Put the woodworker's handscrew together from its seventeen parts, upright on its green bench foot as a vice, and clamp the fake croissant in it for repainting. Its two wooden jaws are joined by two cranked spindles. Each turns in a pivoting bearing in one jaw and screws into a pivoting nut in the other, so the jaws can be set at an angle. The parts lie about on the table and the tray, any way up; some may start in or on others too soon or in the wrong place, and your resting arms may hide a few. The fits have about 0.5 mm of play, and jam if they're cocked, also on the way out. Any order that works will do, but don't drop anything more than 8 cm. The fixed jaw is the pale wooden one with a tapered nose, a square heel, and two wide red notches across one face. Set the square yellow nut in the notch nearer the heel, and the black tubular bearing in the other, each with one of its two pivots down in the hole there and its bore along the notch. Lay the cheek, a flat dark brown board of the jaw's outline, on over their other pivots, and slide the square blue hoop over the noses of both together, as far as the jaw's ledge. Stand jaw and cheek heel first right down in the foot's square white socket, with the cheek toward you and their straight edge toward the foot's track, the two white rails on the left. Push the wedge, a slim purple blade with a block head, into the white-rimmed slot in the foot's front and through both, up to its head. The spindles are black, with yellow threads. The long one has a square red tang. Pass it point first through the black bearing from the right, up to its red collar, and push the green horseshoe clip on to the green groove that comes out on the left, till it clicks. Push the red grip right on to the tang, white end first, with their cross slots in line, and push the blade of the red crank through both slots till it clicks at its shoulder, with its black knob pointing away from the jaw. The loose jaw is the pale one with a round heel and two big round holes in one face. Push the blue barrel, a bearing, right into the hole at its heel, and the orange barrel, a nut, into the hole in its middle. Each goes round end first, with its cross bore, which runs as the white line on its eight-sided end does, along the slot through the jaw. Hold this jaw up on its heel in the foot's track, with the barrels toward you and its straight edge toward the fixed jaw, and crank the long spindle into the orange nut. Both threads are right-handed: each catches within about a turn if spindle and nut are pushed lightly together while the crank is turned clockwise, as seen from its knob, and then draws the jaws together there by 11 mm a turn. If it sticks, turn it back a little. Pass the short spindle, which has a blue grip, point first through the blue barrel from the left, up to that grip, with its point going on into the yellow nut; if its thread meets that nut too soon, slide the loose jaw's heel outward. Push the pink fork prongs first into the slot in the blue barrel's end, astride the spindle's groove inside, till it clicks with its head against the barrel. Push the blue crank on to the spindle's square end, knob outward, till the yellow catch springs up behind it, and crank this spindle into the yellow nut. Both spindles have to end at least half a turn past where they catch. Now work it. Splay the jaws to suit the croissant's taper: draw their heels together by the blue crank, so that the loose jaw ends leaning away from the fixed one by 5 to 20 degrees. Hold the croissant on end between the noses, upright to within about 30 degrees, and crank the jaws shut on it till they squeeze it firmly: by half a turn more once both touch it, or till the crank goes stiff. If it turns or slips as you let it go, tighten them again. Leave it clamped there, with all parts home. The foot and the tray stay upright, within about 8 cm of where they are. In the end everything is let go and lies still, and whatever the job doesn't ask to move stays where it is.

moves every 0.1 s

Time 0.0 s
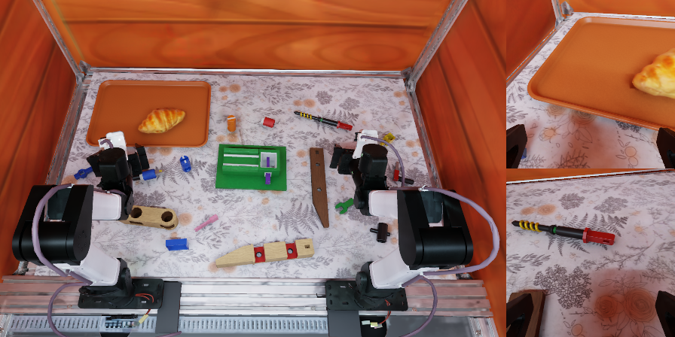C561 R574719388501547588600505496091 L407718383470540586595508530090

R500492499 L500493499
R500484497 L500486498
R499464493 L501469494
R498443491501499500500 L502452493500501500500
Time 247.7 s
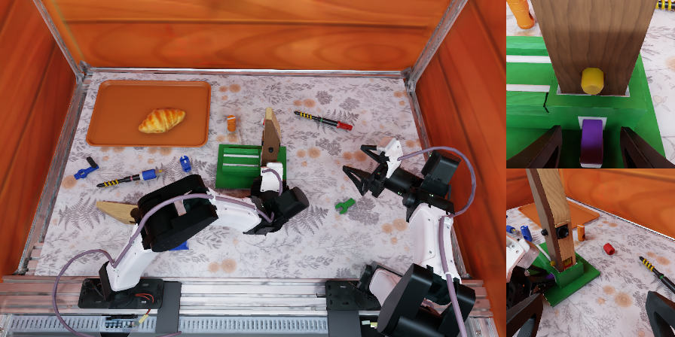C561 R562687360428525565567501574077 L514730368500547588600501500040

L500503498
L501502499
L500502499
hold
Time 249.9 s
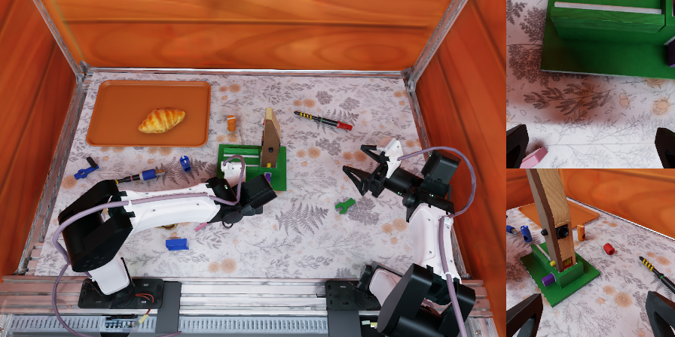C561 R562687360428525565567501574077 L490720347501585552600498503088

L461499470477499501500
L467501473480500502500
L463498471479500501500
L462499468476501502500
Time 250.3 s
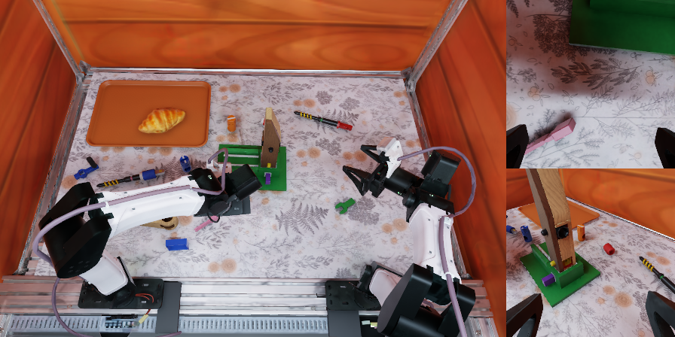C561 R562687360428525565567501574077 L482719342501593536600497506088

L467500472480502502500
L464498470478502502500
L462498466475503501500
L468498470479503501500
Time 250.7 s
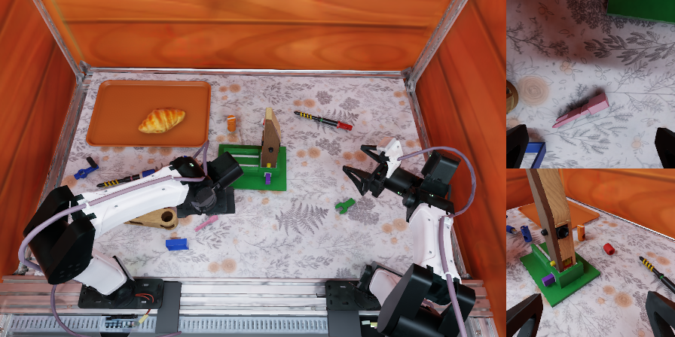C561 R562687360428525565567501574077 L474718338500598520600498508088

L465496467478503501500
L464496462475503500500
L470497466479503500500
L468497467478503500500
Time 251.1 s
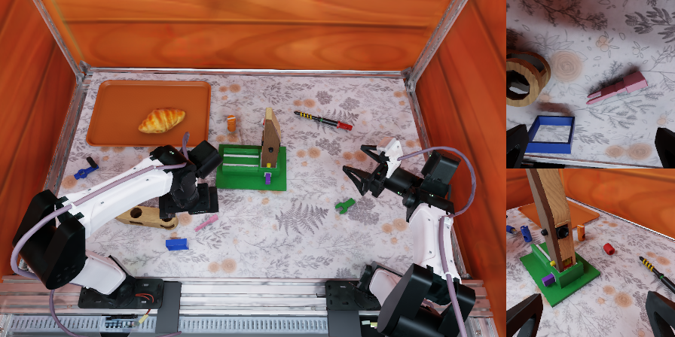C561 R562687360428525565567501574077 L463716333501600501599499511088

L471497465478504500500
L472497465478504500500
L475501467482503500500
L481505468484504500500
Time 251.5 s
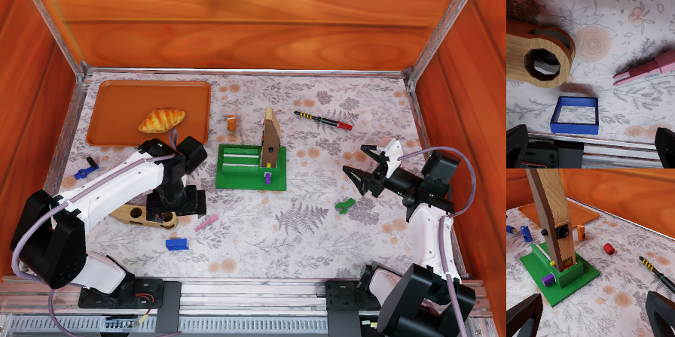C561 R562687360428525565567501574077 L456716328501599486599501511088

L485508470487503500500
L488506475489503499500
L491504478491502499500
L493504481492502499500
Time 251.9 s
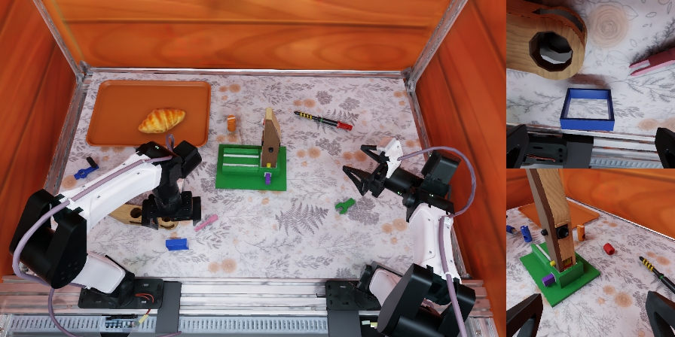C561 R562687360428525565567501574077 L454719325501598480600501510088

L494506482494501499500
L495507483494501500500
L496508484495501499500
L499505489497501499500
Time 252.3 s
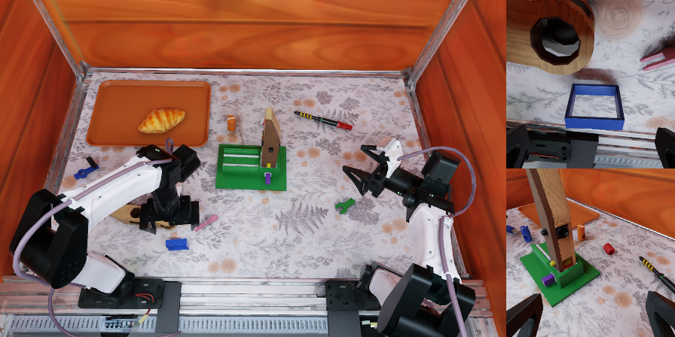C561 R562687360428525565567501574077 L452721322499597477600503509088

L500504490497501498500
L501502492498501498500
L501502492498501498500
L500501492498501498500
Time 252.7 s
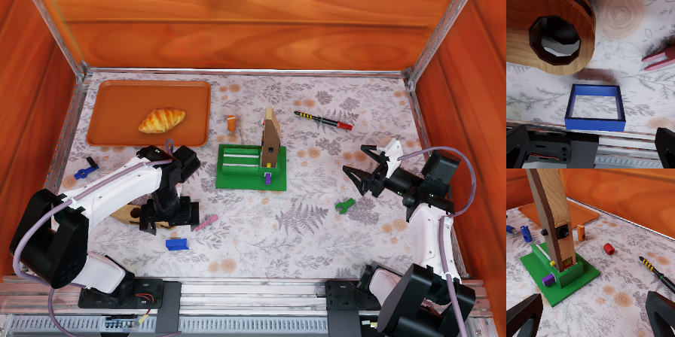C561 R562687360428525565567501574077 L452721322500597476600503509088

L500501491498501498500
L500500493
L501499496
L501499498
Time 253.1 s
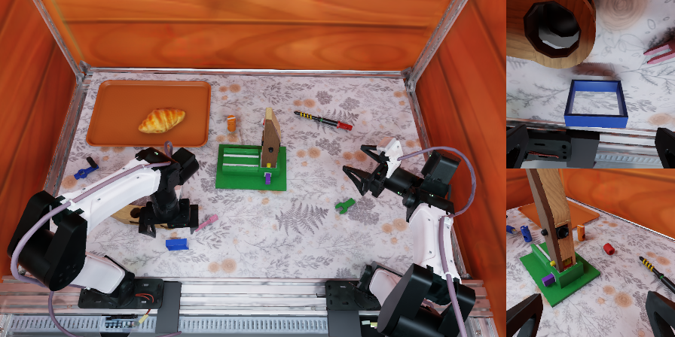C561 R562687360428525565567501574077 L452721320501597475600501509088

hold
hold
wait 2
L500507497
L502513495499501500500
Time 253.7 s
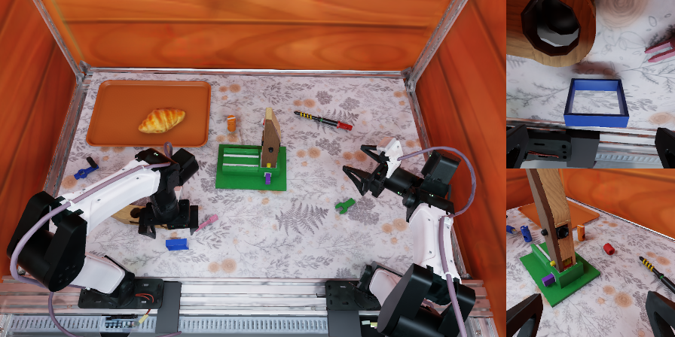C561 R562687360428525565567501574077 L452722319501597474600501509088

L503520494
L506521496
L506520497
L506518499
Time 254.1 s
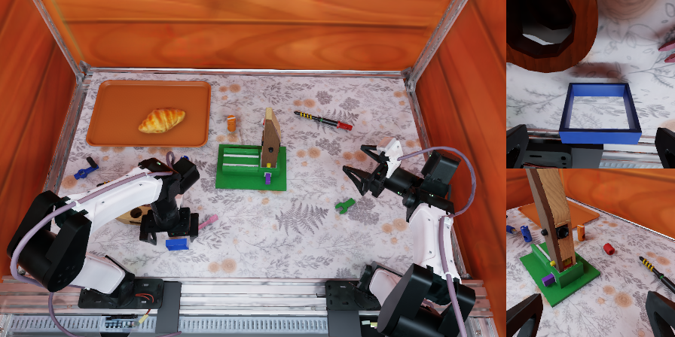C561 R562687360428525565567501574077 L452727317501597474600501507088

L505517500
L505515500
L504515499
L503512499
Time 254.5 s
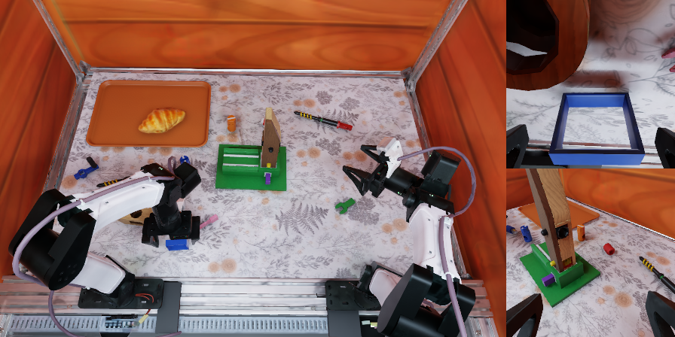C561 R562687360428525565567501574077 L452731317502597475600499506088

L503512499
L503512499
L503512498498498502500
L502509499498498502500
